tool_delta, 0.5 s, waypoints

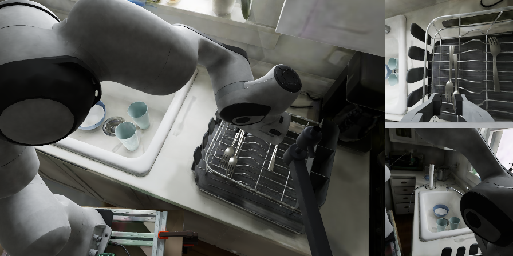R 155 667 388, -15 98 12, 90 19 -40, 18. Camera 848, 0 86 51, 100 0 0

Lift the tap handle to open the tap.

R523299506489508504502
